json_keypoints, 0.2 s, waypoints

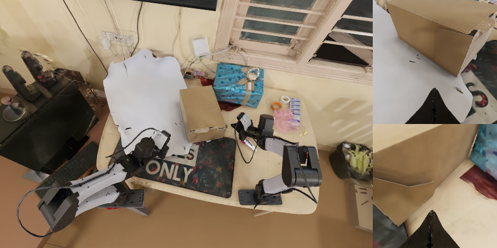R 350 -228 83, 59 65 -48, 75 -66 4, 0. L 242 110 133, 69 -56 -45, -63 -78 0, 0. Camera -152 44 977, 50 -2 -87, -1 -100 2
{"right": {"points": [279.8, -306.1, 141.2, 342.7, -221.8, 82.7, 357.8, -234.9, 83.4]}, "left": {"points": [158.4, 177.2, 187.3, 235.4, 102.2, 132.9, 248.0, 117.8, 133.0]}}

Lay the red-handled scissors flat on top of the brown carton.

{"right": {"points": [278.6, -305.4, 141.4, 341.0, -221.0, 82.3, 356.0, -234.1, 82.8]}, "left": {"points": [157.6, 175.5, 185.9, 234.5, 100.9, 130.9, 247.1, 116.4, 131.1]}}
